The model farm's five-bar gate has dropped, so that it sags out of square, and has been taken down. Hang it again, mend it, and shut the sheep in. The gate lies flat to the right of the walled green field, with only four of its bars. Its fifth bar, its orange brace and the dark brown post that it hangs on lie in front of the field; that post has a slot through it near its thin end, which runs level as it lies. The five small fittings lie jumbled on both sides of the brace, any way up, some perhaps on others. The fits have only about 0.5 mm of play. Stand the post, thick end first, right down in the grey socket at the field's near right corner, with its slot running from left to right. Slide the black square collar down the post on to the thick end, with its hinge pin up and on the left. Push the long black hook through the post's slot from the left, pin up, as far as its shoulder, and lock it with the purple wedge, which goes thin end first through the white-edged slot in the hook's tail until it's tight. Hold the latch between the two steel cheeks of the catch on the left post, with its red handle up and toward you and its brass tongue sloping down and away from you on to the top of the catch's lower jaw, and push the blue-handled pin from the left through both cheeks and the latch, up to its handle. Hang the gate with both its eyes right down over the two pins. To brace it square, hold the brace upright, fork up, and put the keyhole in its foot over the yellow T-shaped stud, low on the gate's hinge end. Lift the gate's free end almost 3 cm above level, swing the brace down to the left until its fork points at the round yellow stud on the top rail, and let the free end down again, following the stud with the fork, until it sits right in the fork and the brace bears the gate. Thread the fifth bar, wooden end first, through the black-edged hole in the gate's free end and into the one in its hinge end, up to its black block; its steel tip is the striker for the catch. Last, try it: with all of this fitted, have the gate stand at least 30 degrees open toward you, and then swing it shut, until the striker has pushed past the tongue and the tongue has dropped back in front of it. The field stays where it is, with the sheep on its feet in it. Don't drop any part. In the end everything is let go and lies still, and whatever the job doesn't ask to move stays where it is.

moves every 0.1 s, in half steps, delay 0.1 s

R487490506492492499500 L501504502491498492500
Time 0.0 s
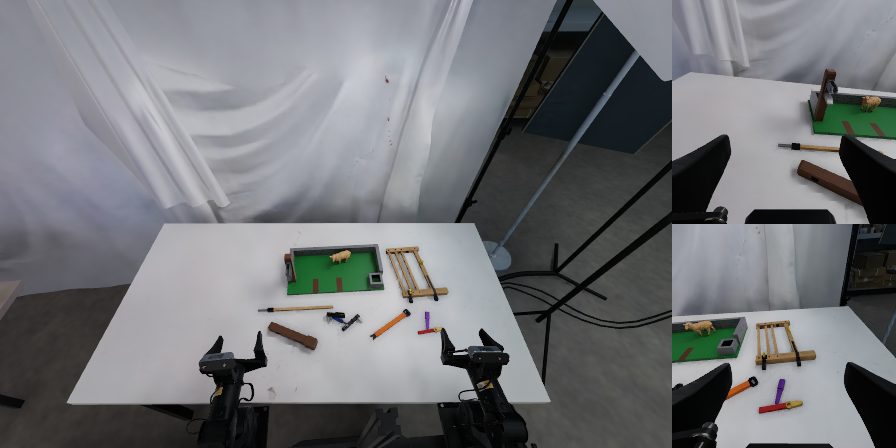C548 R581695327498526597600505501100 L429696325493524597599494509100

R472480513486484499500 L503508503483498486500
R454470526476474497500 L507512505472496476494
R442464536472468495500 L509510508467494470494
R432468544471466493500 L511510509466492466493
R428476548472468492500 L512510511466492466500
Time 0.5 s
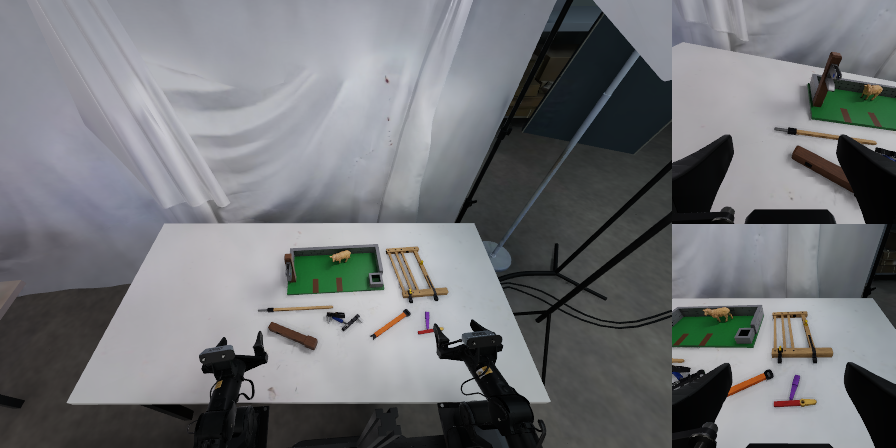C548 R574690331485539591599504515100 L430699326495540591598485512094

R444486536479476494500 L509506508477494475500
R444494536482480494500 L511506509478492477500
R440498540482478491500 L511508509475492477500
R440500540482478491500 L511506509476492478500
R434502540485478489500 L512506511476492478492
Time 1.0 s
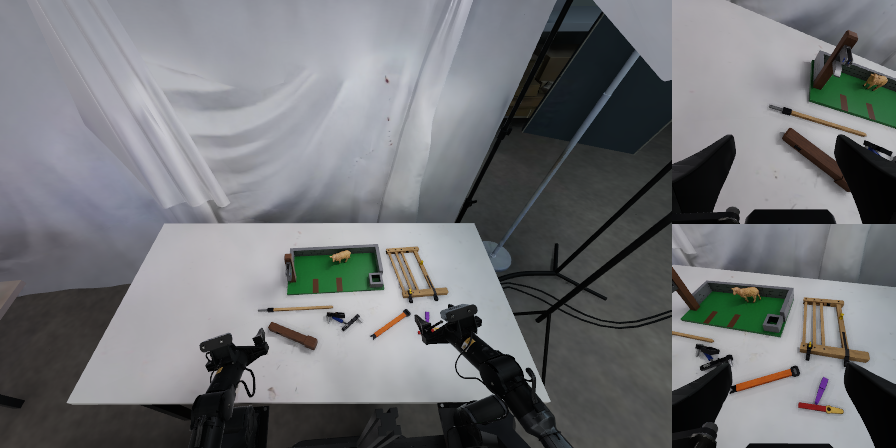C548 R561689339471555579595504532100 L431702327498558582594472522091

R428508539485478489500 L515508511476492478492
R423514539484478490500 L515508511475492479500
R422518537485478489500 L517508511475492479500
R421524533487478490500 L516510513476492481500
R418528530488478489500 L516510513476492481500
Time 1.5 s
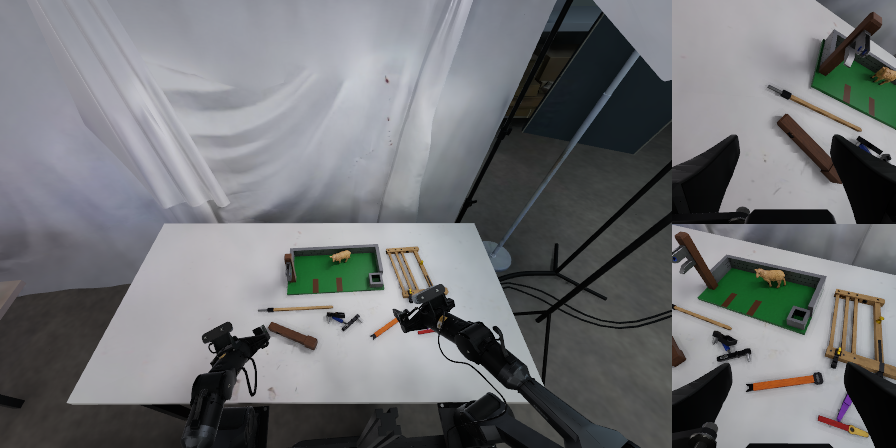C548 R544693346464568564588502548100 L434705329503573569587464534083

R443520522492484491500 L512506508483494486500
R443518519494484492500 L515506508481494484493
R436526517494484492500 L516508510480492483493
R423536518491480489500 L516510513476490481500
R443526514494486492500 L513506510483492486500
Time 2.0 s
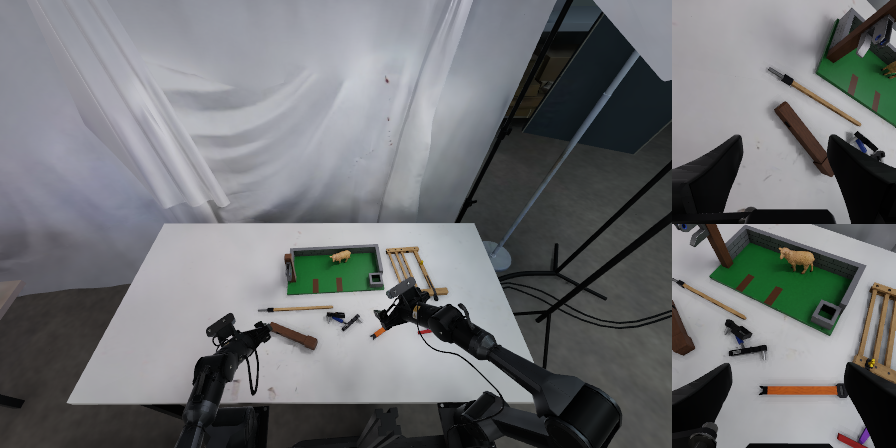C548 R533700349462575553582501557100 L436707330507581559582462542077

R444526511495486494500 L513508510483492486500
R438534507494484492500 L515510511480492483500
R427544507492482491500 L519512513476490481500
R447532505495486494500 L515508511483492486500
R446536501496486493500 L515508511481492487492
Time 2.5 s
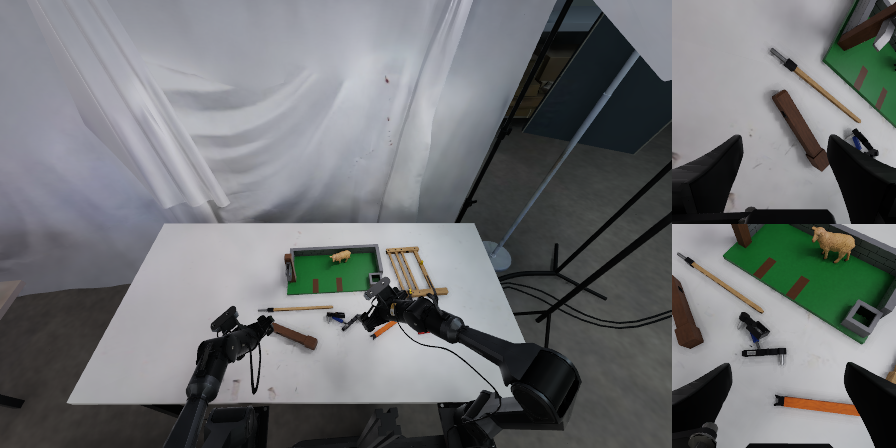C548 R521708350462581544576501565100 L438710331512587547576461552077

R441542498495486491500 L517512511479490484492
R428550495492484491500 L519514513475488482500
R449534498496488495500 L516510510483492486500
R452536496498488494500 L520514512476490484500
R448542491496486493500 L526520515469486479500
